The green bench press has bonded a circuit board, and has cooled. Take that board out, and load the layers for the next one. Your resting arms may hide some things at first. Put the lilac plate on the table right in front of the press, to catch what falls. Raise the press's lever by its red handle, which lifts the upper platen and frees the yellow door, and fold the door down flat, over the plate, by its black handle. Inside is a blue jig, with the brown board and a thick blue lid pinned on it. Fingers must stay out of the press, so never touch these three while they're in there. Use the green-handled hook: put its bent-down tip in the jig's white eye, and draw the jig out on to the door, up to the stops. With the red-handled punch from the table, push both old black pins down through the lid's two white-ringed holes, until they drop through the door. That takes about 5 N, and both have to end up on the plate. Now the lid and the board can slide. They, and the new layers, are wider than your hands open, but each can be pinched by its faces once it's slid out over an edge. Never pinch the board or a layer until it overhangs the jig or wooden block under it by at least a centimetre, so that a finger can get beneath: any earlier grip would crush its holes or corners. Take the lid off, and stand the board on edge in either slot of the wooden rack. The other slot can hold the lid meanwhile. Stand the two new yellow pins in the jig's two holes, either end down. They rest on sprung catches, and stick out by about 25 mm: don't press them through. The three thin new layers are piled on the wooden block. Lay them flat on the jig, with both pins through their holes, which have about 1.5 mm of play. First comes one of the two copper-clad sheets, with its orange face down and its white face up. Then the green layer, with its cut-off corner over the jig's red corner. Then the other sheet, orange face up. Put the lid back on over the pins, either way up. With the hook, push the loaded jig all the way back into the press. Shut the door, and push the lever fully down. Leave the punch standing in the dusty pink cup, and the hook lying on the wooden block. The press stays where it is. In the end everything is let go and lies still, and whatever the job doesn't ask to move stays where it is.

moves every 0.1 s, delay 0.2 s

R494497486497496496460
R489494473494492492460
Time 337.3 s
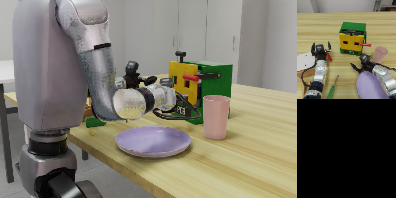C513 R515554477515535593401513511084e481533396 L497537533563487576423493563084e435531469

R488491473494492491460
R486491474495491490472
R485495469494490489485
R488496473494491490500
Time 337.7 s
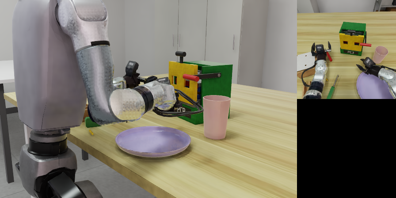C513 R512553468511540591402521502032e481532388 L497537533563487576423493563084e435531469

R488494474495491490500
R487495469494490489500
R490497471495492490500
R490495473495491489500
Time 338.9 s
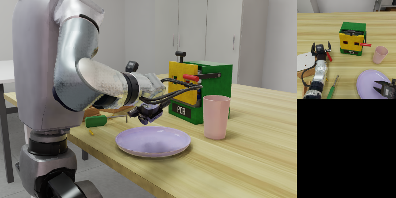C513 R498553435499560580420547463023e474514360 L497537533563487576423493563084e435531469

R492498471495492488500
R491499467494491488500
R492500470494491489500
R494501472494491489500
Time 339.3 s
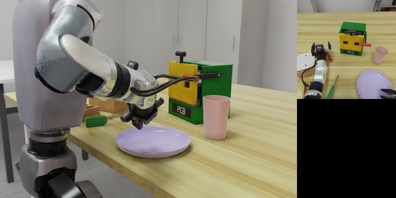C513 R493553424498566575431553451023e470506355 L497537533563487576423493563084e435531469

R494505472494492490500
R493506472493493491500
R495505478495495493500
R498509487496497495500
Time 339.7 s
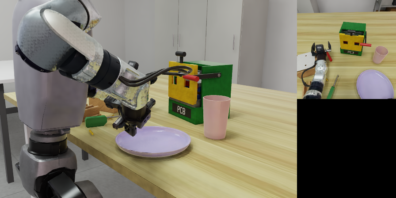C513 R490554414498572570443557440023e466499352 L497537533563487576423493563084e435531469

R499512493497498496500
R499513496497499498500
R497513496497500499500
R497512496
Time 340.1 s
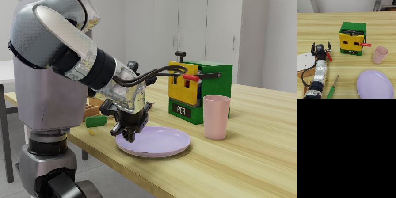C513 R489556411500574567451559436023e464498352 L497537533563487576423493563084e435531469

R498511496497500500500
R498511496497500500500
R498510496
R498508495
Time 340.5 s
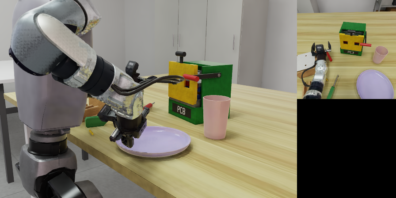C513 R488559412500574567453559434023e464501352 L497537533563487576423493563084e435531469

R499505495
R500503495
R500502496
R500502496
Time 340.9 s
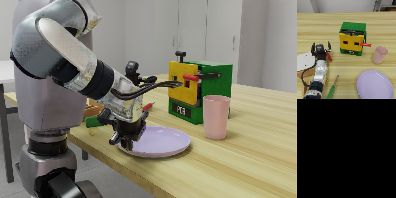C513 R488561412500575566453558434023e464502353 L497537533563487576423493563084e435531469

R500502496
R499502496
R500501497
hold
hold
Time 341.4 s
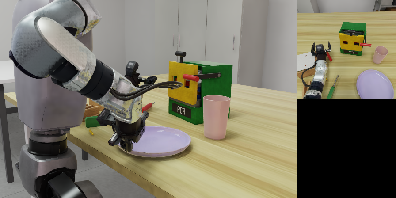C513 R488562411500576565452557433023e464501353 L497537533563487576423493563084e435531469

hold
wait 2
R499504504
R499507508
R498509509
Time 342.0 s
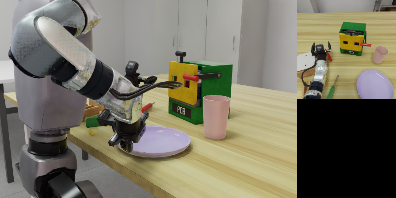C513 R488562411501576565452557434023e464502353 L497537533563487576423493563084e435531469

R497508505
R497507504
R498507505
R498507506
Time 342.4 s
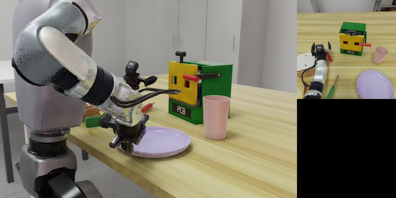C513 R488564413501575566452558434023e464505354 L497537533563487576423493563084e435531469

R498508505
R498506504
R498504502499499500477
R498502501499499500477
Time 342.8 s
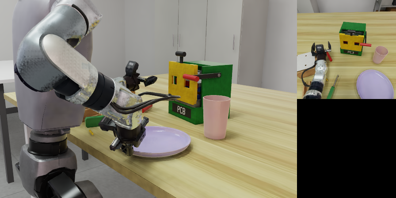C513 R488566415501575566452558434023e464507355 L497537533563487576423493563084e435531469

R499500501500499500492
R499500502
R499500502
hold
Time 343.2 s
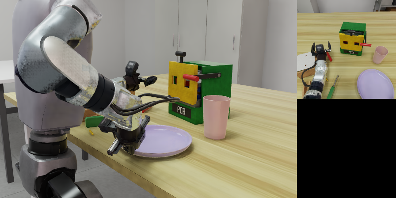C513 R488567415501576565452557433005e464508355 L497537533563487576423493563084e435531469

hold
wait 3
R499486506
R500472512
R503469526501499500496
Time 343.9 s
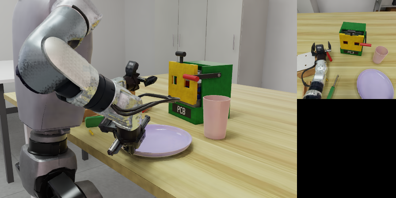C513 R488567415500577564453557433005e465508355 L497537533563487576423493563084e435531469

R506476536
R504484540501499500496
R499491525
R499495525
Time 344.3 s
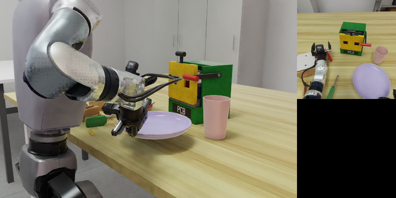C513 R489558425500576565455558432005e467511357 L497537533563487576423493563084e435531469

R501496530499499500496
R503493540
R500497524
R500501524499499501496
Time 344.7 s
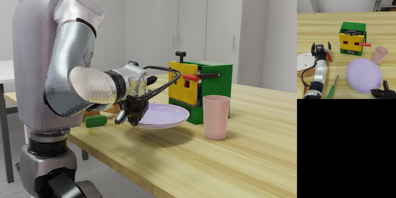C513 R489555436498575566454558432005e471520364 L497537533563487576423493563084e435531469

R501504530
R503504539500498500496
R502506524
R502508520
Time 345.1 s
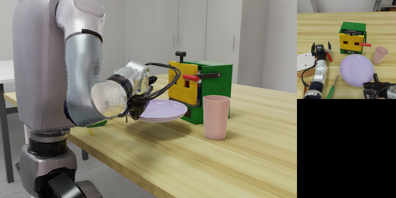C513 R489555448497575566455558432005e475527374 L497537533563487576423493563084e435531469

R502507521
R503506524500499499496
R503506519
R503505516
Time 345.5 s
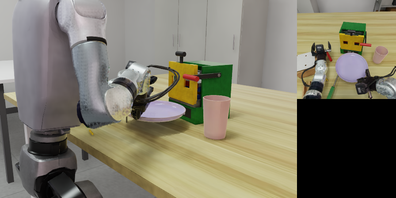C513 R489558456495576565456556430005e478531382 L497537533563487576423493563084e435531469

R503502514
R503499510
R502500507
R503502505
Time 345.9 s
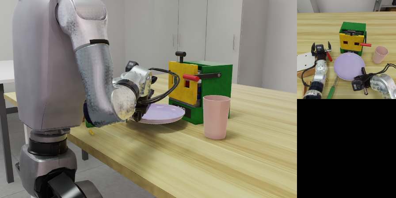C513 R490561460494578563456555429005e480532387 L497537533563487576423493563084e435531469

R503503505502500498496
R502504505503499498496
R501504505
R501501504
